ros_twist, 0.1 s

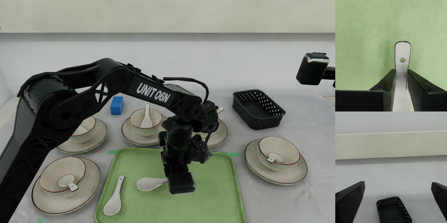R 382 -329 353, 100 -3 -2, -3 -100 -4, 83. L 285 22 50, 1 10 -100, -98 -19 -3, 14. Camera -104 24 552, 81 1 -59, 2 -100 0

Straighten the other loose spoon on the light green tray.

right_twist: {linear: {x: 0.000, y: 0.000, z: 0.000}, angular: {x: 0.00, y: 0.00, z: 0.00}}
right_gripper: {position: 0.083}
left_twist: {linear: {x: 0.004, y: 0.107, z: -0.009}, angular: {x: -0.01, y: 0.10, z: 1.36}}
left_gripper: {position: 0.000}
